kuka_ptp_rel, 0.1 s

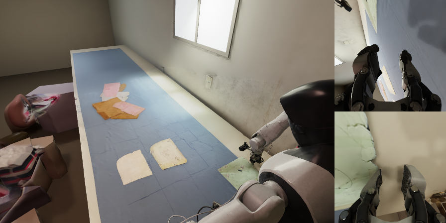R joints 32 -71 -77 -100 65 28 19, 364 -303 16, 2 -21 -98, 6 -98 21, 35. L joints 94 -4 -29 -119 150 29 -4, 190 196 65, 45 -77 -45, -22 39 -89, 33. Camera -166 680 1077, 76 -35 -55, -42 -91 0

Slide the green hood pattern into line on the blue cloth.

R: PTP_REL {A1 -0.11, A2 -0.41, A3 0.41, A4 0.09, A5 0.29, A6 0.32, A7 0.06}
R: GRIP(35.5)
L: GRIP(33.5)
